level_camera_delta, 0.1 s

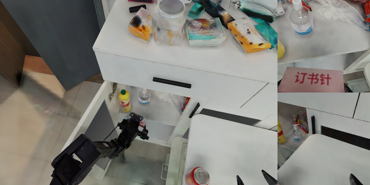R 348 610 52, -17 32 93, 98 2 18, 84. L -7 895 333, 35 61 71, 90 1 -44, 70. Camera 788, 0 86 51, 100 0 0

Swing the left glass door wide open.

R500499500500500500501 L499503500499500500486
